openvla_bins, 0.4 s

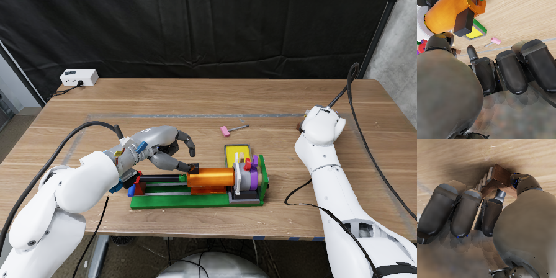R 352 -32 861, -6 58 82, -84 41 -35, 10, tips -51 -155 224, -50 -172 222, -27 -140 130, -8 -146 121, 9 -152 116. L -44 55 600, 51 57 64, -1 -74 67, 27, tips -59 153 218, -59 189 218, -28 152 127, -8 158 118, 9 162 111. Camera 642, -2 -67 -74

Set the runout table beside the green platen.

129 126 125 128 129 128 2 128 128 128 128 128 128 128 128 128 128 128 128 128 128 128 128 128 128 128 128 128 77 128 128 128 128 128 128 128 128 128 128 128 128 128 128 128
